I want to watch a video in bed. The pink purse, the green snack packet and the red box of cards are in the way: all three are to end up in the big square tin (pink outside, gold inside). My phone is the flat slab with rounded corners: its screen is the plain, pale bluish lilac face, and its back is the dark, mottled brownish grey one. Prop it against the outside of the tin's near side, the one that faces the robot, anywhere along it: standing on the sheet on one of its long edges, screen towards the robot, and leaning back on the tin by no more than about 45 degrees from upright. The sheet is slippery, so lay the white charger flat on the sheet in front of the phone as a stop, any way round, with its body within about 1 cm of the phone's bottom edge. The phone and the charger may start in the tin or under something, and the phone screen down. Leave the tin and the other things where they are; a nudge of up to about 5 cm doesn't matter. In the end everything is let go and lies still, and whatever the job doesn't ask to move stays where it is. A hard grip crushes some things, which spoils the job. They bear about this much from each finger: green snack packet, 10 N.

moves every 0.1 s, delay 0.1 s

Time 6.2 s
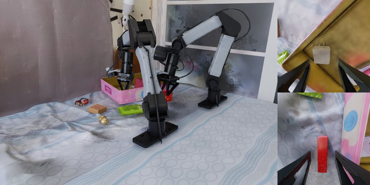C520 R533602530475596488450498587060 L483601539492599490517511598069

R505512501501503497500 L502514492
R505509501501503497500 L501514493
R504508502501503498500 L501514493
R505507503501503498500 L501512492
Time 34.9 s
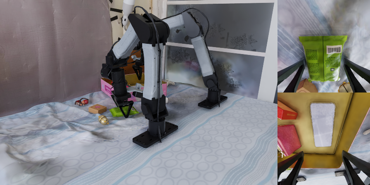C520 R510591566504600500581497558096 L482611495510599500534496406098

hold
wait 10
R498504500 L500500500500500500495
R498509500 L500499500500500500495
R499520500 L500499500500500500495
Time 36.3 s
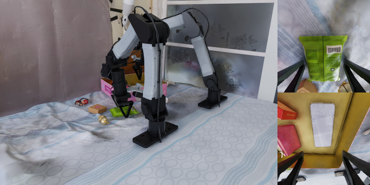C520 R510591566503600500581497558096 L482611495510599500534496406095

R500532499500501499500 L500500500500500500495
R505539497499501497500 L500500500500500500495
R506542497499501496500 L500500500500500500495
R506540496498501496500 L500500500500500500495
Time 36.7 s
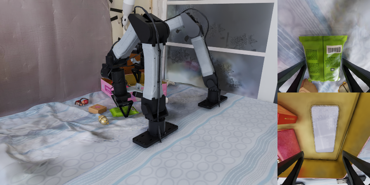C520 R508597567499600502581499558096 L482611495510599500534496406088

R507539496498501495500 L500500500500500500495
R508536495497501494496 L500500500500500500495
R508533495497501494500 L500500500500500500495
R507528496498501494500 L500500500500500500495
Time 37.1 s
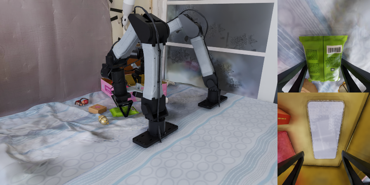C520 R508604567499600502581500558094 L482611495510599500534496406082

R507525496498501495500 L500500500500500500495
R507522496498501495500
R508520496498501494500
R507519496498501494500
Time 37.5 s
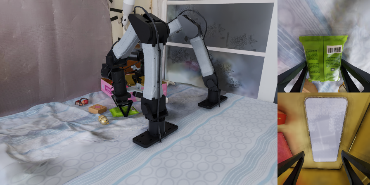C520 R508606567499600502581500558093 L482611495510599500534496406078

R507519496498501495500
R507518496498501495500 L500494500
R506514496498501496500 L500489500
R503508497 L499481501
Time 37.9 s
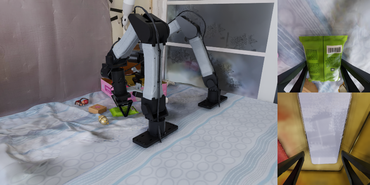C520 R510610566502600501581498558093 L482610495511599500534496406078

R501503498 L499477501
L499477501
L499481501
L500486500
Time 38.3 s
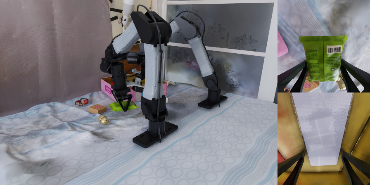C520 R510611566503600500582497557093 L482604495511599500534496406078

L500488500
L500489499
L500488500
L500488500
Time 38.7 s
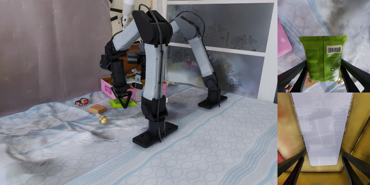C520 R510611566503600500582497557093 L482601495511599500534496406078

L500488500
L501491500
L501494500
L501496499
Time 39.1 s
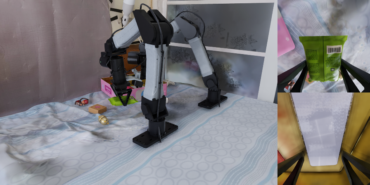C520 R510611566503600500582497557093 L481598495510599500534497406078

L501497499
L501497499
L501497500
hold
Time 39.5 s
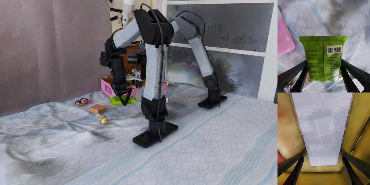C520 R510611566503600500582497557093 L482597495510599500534497406078

hold
hold
hold
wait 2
R500500500500500500460
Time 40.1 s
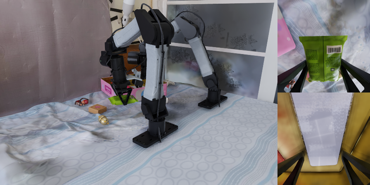C520 R510611566503600500582497557093 L482597495510599500534497406078

R500500501500500500460
R500500500500500500460
R500500500500500500460
R500500500500500500460
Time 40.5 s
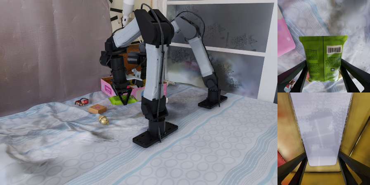C520 R510611566503600500582497557076 L482597495510599500534497406078

R499493500 L500494500500497500500
R498486499 L500488500500494500500
R495469498 L500476507500487501500
R490452499 L501468514500481502500
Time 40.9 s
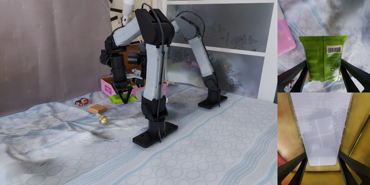C520 R512610565507600498582495557076 L482593495511599500538496408078

R483440500502503509490 L504467526499475503500
R480435499503505515490 L508471535499472502500
R490438494503509518490 L510480540498471501500
R495436492503511522490 L510490540497470500500
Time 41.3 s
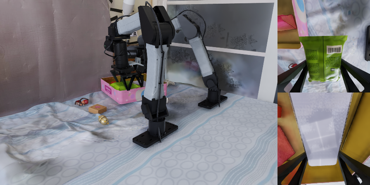C520 R511600564506600497584497555076 L484581504507600504554499416078

R498445492502510521490 L509498531496474499500
R508456488500511519490 L508499531496475499500
R514465485498512519490 L509499534496475499500
R515469485498511516490 L508501533497478500500
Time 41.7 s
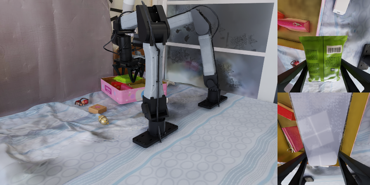C520 R512588562488599499588512546076 L487577515506600504572499431078

R516467484498512518490 L509502533497477500500
R518469484497513520490 L509502535496476500500
R518473485497511518490 L508504533497478500500
R519474485496512518490 L508506535497477500500
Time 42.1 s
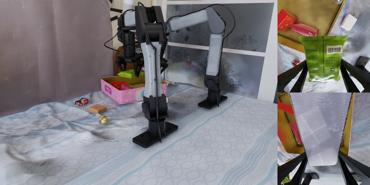C520 R518583556473596498590526536076 L490575526504600505584499446078

R520477485495512519490 L509506536497476500500
R520479486495511517490 L508507534497479500500
R520479485495511518490 L509510534497478500500
R520480485494512520490 L509512537497476500500
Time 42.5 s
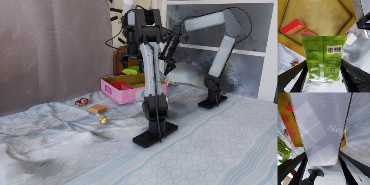C520 R525579551458591498588541525076 L493574538503600505593499464078

R520483486494510517490 L508512534498479501500
R519483486493510517490 L509516535498478501500
R518485485493510518490 L509518536498477501500
R516486487493508516490 L507519533498479500500
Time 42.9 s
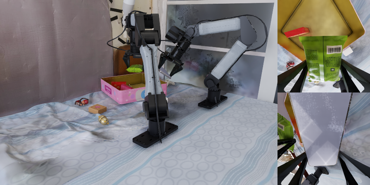C520 R534578545443582497582557511076 L497574551502600507599499485078

R512486490494507514490 L508525532497478500500
R508487493495505511490 L508529533498477500500
R506489495497504509490 L507528528499480501500
R502488497499502507490 L507536523498479500500
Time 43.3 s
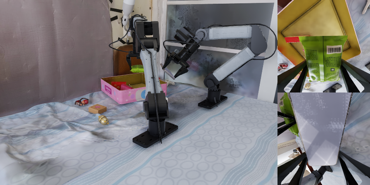C520 R538577543436577496577564503076 L500578560502600508600498502078

R500489499500501506490 L505541522498477501500
R499490500501500505490 L503538519498480501500
R499489500501500505490 L502544512497480501500
R499489501502500505490 L501544508498482501500
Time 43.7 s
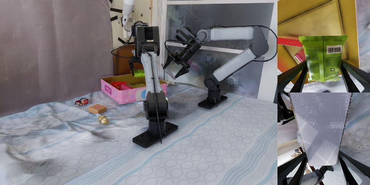C520 R538577542435576496576565501076 L502587567500600510598498521078

R499490501501500504490 L501546501496483501500
R499492501501500503490 L502536494494487500500
R499494501 L502530495496490501500
R499495500 L501529496497493501500
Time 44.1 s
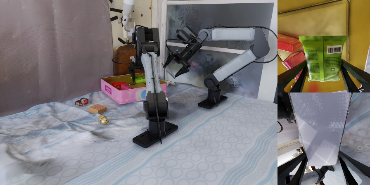C520 R538575542433574496574567501076 L502596569499599511593497536078

R499496501 L501529494496495501500
R499496501 L501523494496496501500
R499497500 L501520495497496501500
R499496500 L501519495497497502500
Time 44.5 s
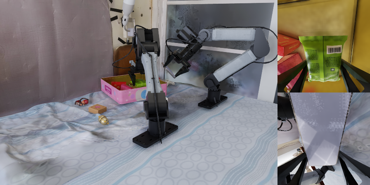C520 R538575542432574496574568501076 L502601569499599510592497540078

R499497500 L501520494497498502500
R499497500 L501520494497498502500
R499497500 L501519494497499501500
R499497500 L501514494497499501500
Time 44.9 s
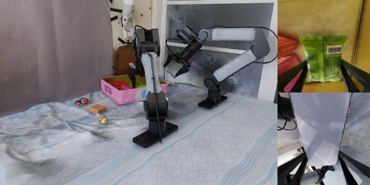C520 R538575542432574496574568501076 L502604569499600510591497542078

R499497500 L501512495497499502500
L501511495497499502500
L501511495497499502500
L501511495497500501500
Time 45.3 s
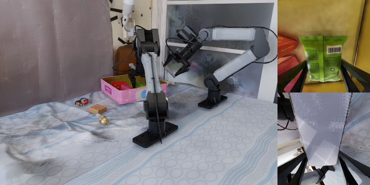C520 R538574542432573497573568501076 L502605569499600510591497542078

L502511495497500501500
L501510495
L501508497
L500505498
L499504499
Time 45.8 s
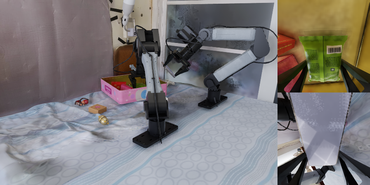C520 R538574542432573497573568501076 L502607568498600508591499542078

L500504499
L500503499
L500502500
L500502500
L500502500
hold
L500502500
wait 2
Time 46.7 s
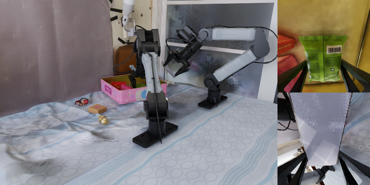C520 R538574542432573497573568501076 L502607568498600508591499542078

hold
hold
hold
hold
L500499500501500500521
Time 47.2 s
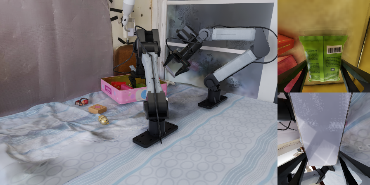C520 R538574542432573497573568501076 L502608568498600507591499542078

L500499500501500500521
L500499500500500500511
hold
hold
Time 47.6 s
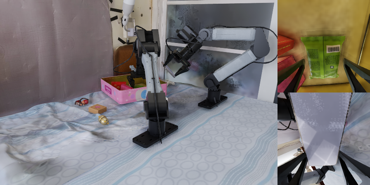C520 R538574542432573497573568501076 L502608568498600508591499542097

hold
L500493499
L500487500
L500472502
L499457508504500500500
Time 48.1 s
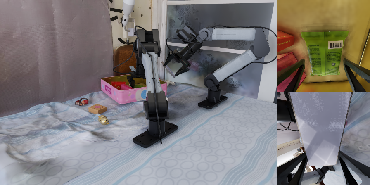C520 R538574542432573497573568501076 L503607565498600504591500542097

L500450510506501498500
L502450509507502495500
L507457505507505489500
L511463502508507484500
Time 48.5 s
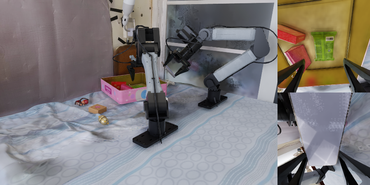C520 R538574542432573497573568501076 L503591566500600507591498542097

L515468498508509480500
L517464495510510477500
L521456493513511476495
L525449489515512476495
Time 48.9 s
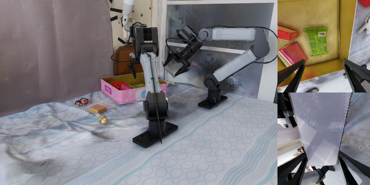C520 R538574542432573497573568501076 L507585564521597509591477535096

L528448486516512476495
L529451486517512476495
L529455486517511475495
L529456486517511475495
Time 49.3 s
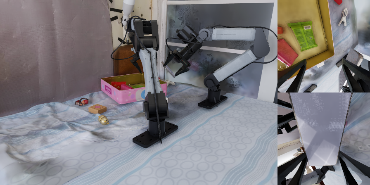C520 R538574542432573497573568501076 L514575560540590516587457525089

L529457486517510476495
L528457487517509478495
L523462489515507482495
L517466491513506485495
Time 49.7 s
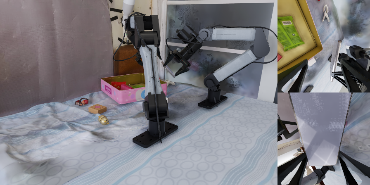C520 R538574542432573497573568501076 L521568556559578521577438514083

L510474494511504490495
L505479497509503493495
L503481498508502495495
L501482498507502496495
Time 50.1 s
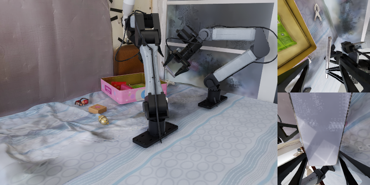C520 R538574542432573497573568501076 L524565554566571522572431509076

L501483498507501497495
L500483498507501498495
L501485498505501498495
L501490499504501499495
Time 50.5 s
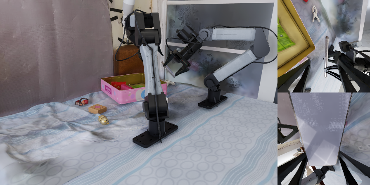C520 R538574542432573497573568501076 L524563554568569525570429506069

L500496500502501499495
L500499500500500500495
L499499500500500500495
L500500500500500500495
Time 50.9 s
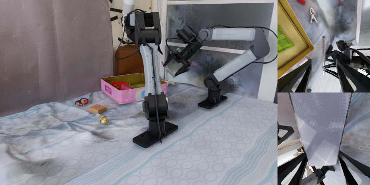C520 R538574542432573497573568501076 L524561554569568526569428504061

L500500500500500500495
L500500500500500500495
L500500500500500501495
L500500500500500500495
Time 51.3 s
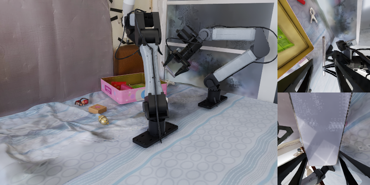C520 R538574542432573497573568501076 L524561554569568526569428504054

L500500500500500500495
L500500500500500500495
L500500500500500500495
L500500500500500500495
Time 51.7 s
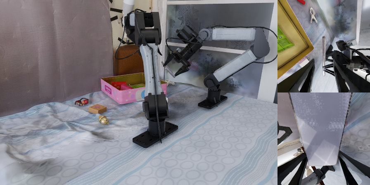C520 R538574542432573497573568501076 L524561554569568526569428504047

hold
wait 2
L503503501
L506506503
L512513505
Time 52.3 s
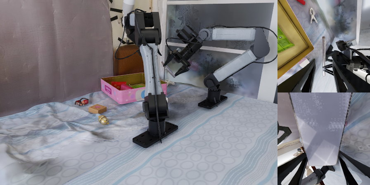C520 R538574542432573497573568501076 L524561555569568527570428502044

L515517504
L518517502496499500500
L517515501496499500500
L514512501496498500500
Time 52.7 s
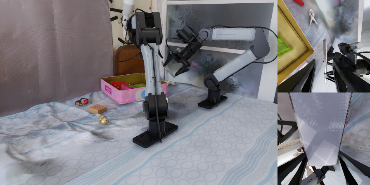C520 R538574542432573497573568501076 L527565557569567527569428501044

L511511500496498500500
L510511500496499501500
L510511500497499501500
L508509500497499501500
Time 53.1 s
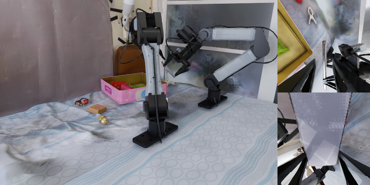C520 R538574542432573497573568501076 L530567558569567527569428502044

L507510499496499501500
L508510500497499501500
L507510500497499501500
L506509498497499501500
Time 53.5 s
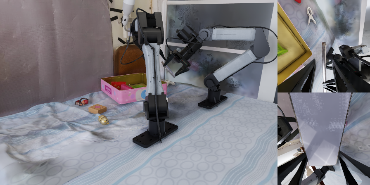C520 R538574542432573497573568501076 L531569558569567527569428502044

L504507498497499501500
L504506498497499501500
L504505499
L504505499
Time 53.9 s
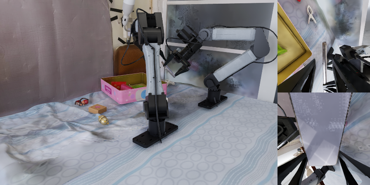C520 R538574542432573497573568501076 L532569558569567527569427503044

L503504499
L501503499
L500502500500500501460
L500501500500500501460
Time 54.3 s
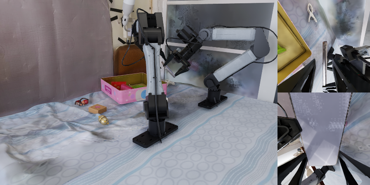C520 R538574542432573497573568501076 L533570558569568526569428505032

L500500500500500500481
L499501500500500500492
L499501500500500500492
L500501500500500500492
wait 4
R500500501500500500524
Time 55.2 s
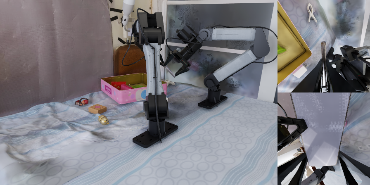C520 R538574543432573497573568501076 L533570558568568526570428505009

R500500500500500500524
R500500500500500500520
R502504500 L501496501
R502505500 L502495501
